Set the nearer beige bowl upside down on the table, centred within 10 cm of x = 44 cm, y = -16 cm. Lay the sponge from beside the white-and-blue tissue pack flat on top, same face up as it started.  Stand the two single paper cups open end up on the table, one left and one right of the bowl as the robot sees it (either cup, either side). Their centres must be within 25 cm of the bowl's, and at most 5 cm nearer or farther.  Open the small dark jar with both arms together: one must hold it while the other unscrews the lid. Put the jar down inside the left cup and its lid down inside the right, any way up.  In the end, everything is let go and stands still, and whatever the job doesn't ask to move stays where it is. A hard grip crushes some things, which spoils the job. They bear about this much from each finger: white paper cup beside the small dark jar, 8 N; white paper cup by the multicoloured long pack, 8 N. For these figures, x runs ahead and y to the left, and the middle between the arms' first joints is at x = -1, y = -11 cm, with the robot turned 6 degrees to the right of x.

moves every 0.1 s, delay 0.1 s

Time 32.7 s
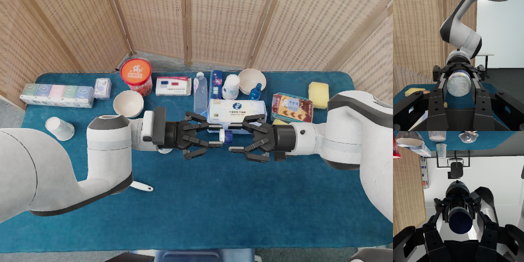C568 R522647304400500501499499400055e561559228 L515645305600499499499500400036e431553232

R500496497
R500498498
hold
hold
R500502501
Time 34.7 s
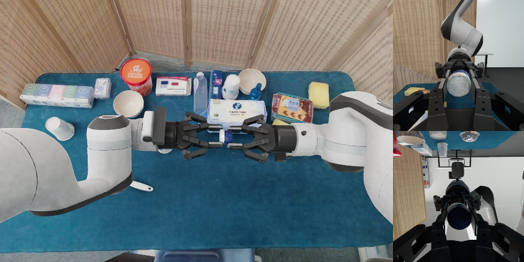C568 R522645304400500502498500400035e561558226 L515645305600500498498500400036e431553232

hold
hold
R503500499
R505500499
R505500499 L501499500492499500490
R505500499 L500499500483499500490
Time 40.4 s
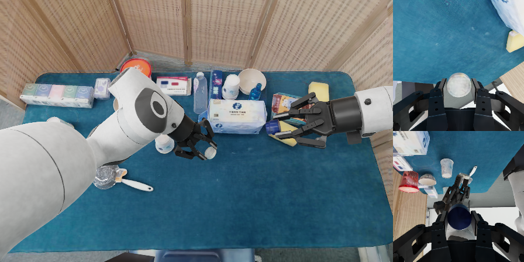C568 R549629305414550501499499400035e565548203 L509669301561574470570468564036e439551229

R499498498 L495531506517513521490
L497534506516513520490
L499537506516513520490
R499502501 L501539507516514519490
R500501502 L502541509516514518490
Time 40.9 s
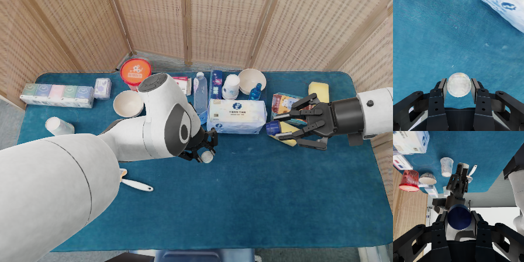C568 R548628304414550501498500400035e565547201 L507680300535591478587477543036e443552229

R501501502 L503541510516514518490
R501501502 L503541511516513517490
R502501502 L504543512516513517490
R502501502 L505542511515512516490
R502501502 L505533511511509511490
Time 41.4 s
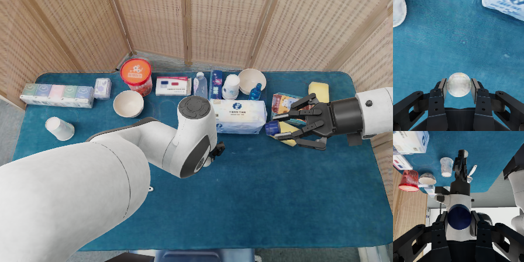C568 R548628304414550501498500400035e565547201 L507694300508599492597494524036e448555234

R502501502 L506530510507506506490
R502501502 L505526512505503502490
R501501502 L504524515505502501490
L504522515504501500490
L506520513504501500490
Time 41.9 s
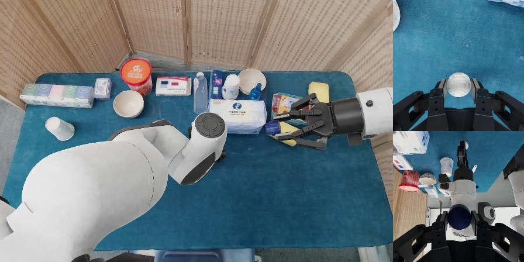C568 R548628304414550502498500400035e565547201 L506703299500600497599501517036e453559239

L508518512503501500490
L509514512503501500490
L509513512503501500490
L509513513504501500490
L509514513504500499490
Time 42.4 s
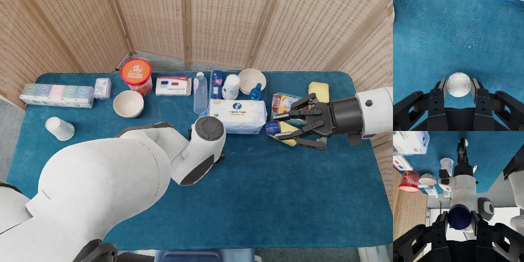C568 R548629305414551501498500400035e565548202 L506707299499600497599501517036e454561241

L509513513503500499490
L508511512
L508508512503501500490
L508506513503501499490
L508505512503501499490
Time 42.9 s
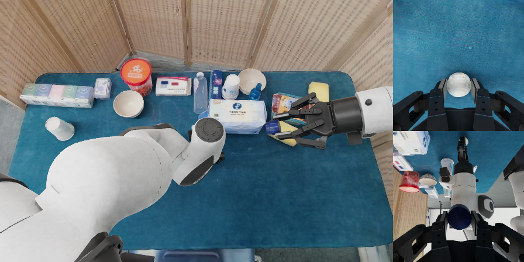C568 R549629305414551501498500400035e565548202 L506710299499600497599501517036e455562243

L508505512503501499490
L507506510
L505505507
L502504504
L500501502
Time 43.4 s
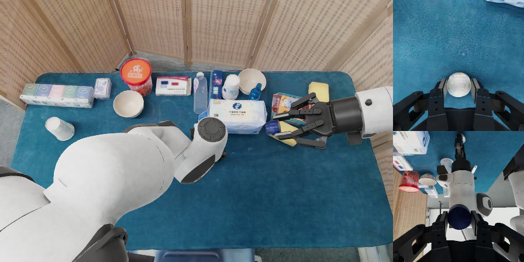C568 R548629305414551501498500400035e565548202 L508711302500600499599500516036e456564244

hold
hold
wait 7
L499499500500500500519
L499499500500500500519
L499499500500500500519
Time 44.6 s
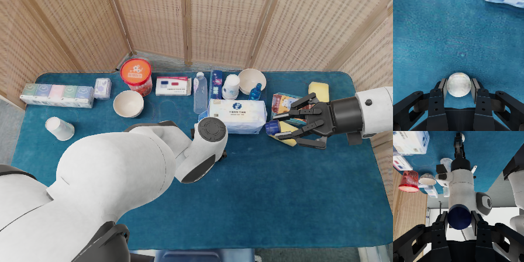C568 R548629305414551501499499400035e565548202 L508711302500600499599500516039e456564245

L499499500500500500514
hold
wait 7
L499477499
L499454499
L494434501
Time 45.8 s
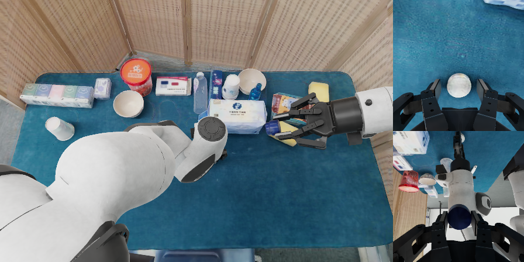C568 R548629305414551501499499400035e565548202 L508710303500600500599500516055e455563244

L488419501
L474419505500503500517
L461426507499505500517
L454447506498505500517
L452465505498505499505
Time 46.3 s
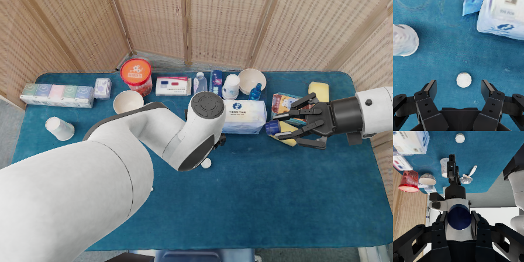C568 R548629305414551501499500400035e565548202 L502686310499600502599501515069e449554232

L455478503497505499500
L457484503497505498500
L459485504497506498500
L460483505497506498500
L460488506497506498500
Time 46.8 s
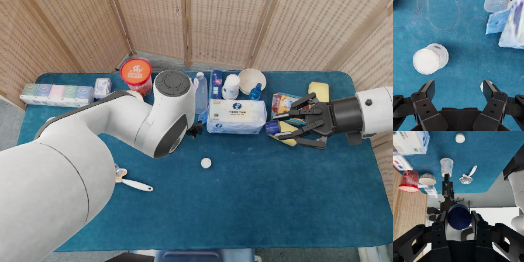C568 R548629305414551501499500400035e565548202 L482679317498600502600502509072e443551227

L463493505497506498500
L468497504498506498500
L479498501498505497500
L490505497498505497500
L498510495498504497500
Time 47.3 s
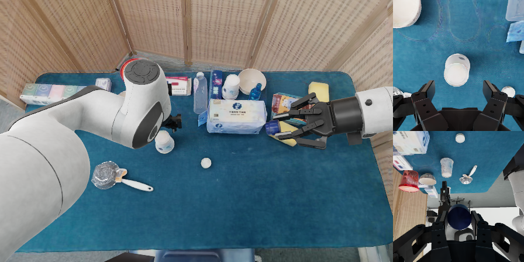C568 R548629305414550501499500400035e565548202 L469678322497600502600503505072e440551227

L502515494498504497500
L504517495498504497500
L503516497498504497500
L502514498499503497500
L502513499499503497500
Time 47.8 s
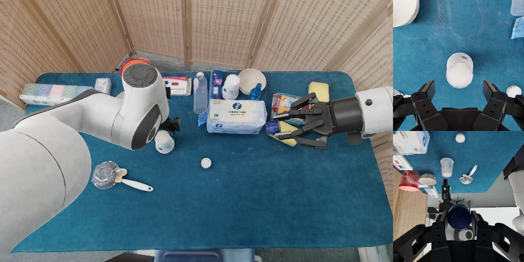C568 R548629305414550501498500400035e565548202 L468682321498600500600502502072e440551229

L501512499500503497500
L501511499499503498500
L501508499499503498500
L502505498499503498500
L502503499500502498500
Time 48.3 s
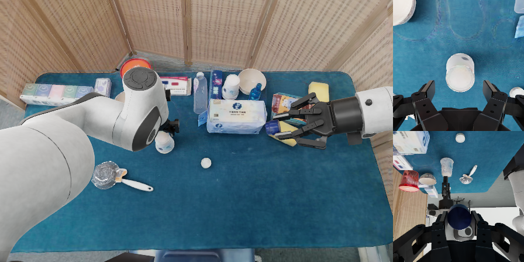C568 R548629305414550501498500400035e565548202 L468686321498600500600502501072e440552231

L502501500500502498500
L502501499
L502501499
L502501499
L503501498
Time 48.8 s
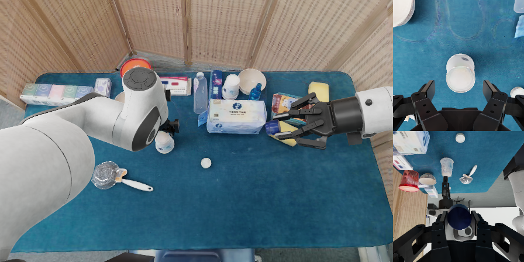C568 R548629305414550501498500400035e565548202 L468686321498600500600502499072e440553232

L503501498
L502501498
L502501499
hold
hold
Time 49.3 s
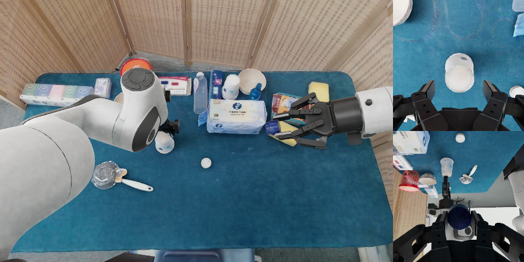C568 R548629305414550501498500400035e565548202 L468686321500600500600500499072e440553232

hold
L501508500
L501516500
L500523500
L500528500
L500524501
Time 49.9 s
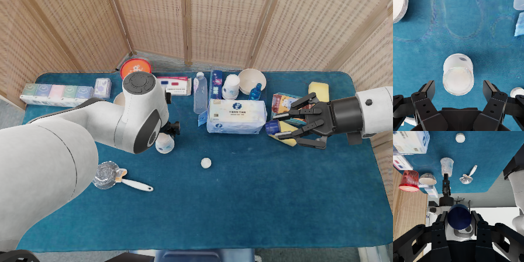C568 R548629305414550501498500400035e565548202 L469690321501600500600499499072e440554234

L499520501
L499511502
L499504503
L499499503501500502482
L499497503501500502482
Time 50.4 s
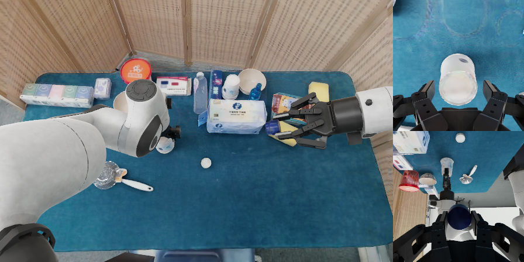C568 R548629305414550501498500400035e565548202 L469697320501600499600499499072e441556238

L499497503501500502483
L499497503
L498497503
L499498502
hold
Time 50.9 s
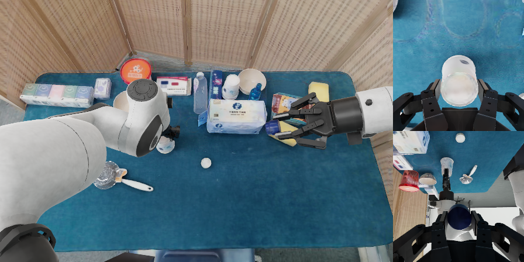C568 R548629305414550501498500400035e565548202 L469696321500600500600500499055e441556238

hold
hold
hold
hold
L499502499
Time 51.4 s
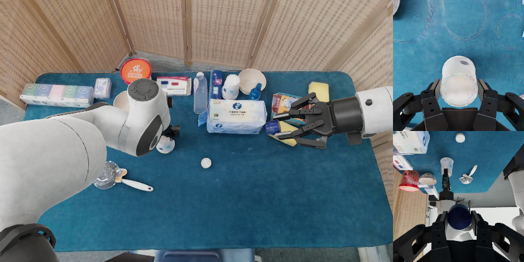C568 R548629305414550501498500400035e565548202 L469696321500600500600500499055e441556239

L499505499
L499508499
L500511499
L500514498
L501515499
L501513500
L502510502
